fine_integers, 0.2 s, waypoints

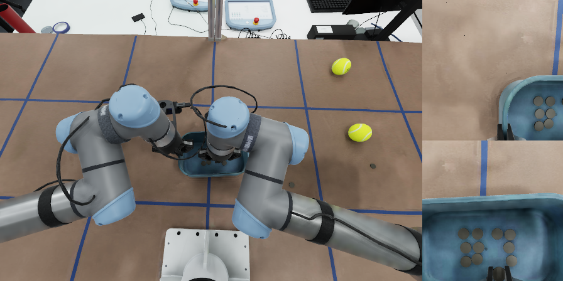R 356 -36 54, -1 0 -100, 4 -100 0, 18. L 372 99 68, 1 -11 -99, 7 -99 11, 7. Camera 199 -14 647, 36 1 -93, 3 -100 0
35600,-3634,5365,31378,619,-87,1758,37228,9880,6815,30331,1041,121,747

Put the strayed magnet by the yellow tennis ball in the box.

35619,-3625,3609,31380,622,-85,0,37227,9892,6841,30335,1036,117,0
